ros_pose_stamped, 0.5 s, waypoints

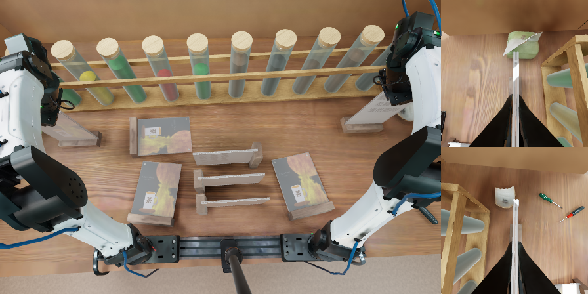R 388 -465 194, 0 -54 -84, -100 -8 5, 6. L 344 495 191, -5 56 -83, 100 1 -5, 6. Camera 62 27 786, 31 -1 -95, -2 -100 0
right_pose: {position: {x: 0.3880, y: -0.4650, z: 0.1942}, orientation: {x: 0.711, y: -0.645, z: 0.190, w: 0.208}}
right_gripper: {position: 0.0064}
left_pose: {position: {x: 0.3438, y: 0.4952, z: 0.1912}, orientation: {x: -0.680, y: -0.672, z: -0.188, w: 0.225}}
left_gripper: {position: 0.0059}

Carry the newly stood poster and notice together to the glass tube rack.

right_pose: {position: {x: 0.3903, y: -0.4742, z: 0.2146}, orientation: {x: 0.690, y: -0.653, z: 0.221, w: 0.222}}
right_gripper: {position: 0.0000}
left_pose: {position: {x: 0.3466, y: 0.5028, z: 0.2117}, orientation: {x: -0.658, y: -0.682, z: -0.215, w: 0.237}}
left_gripper: {position: 0.0000}
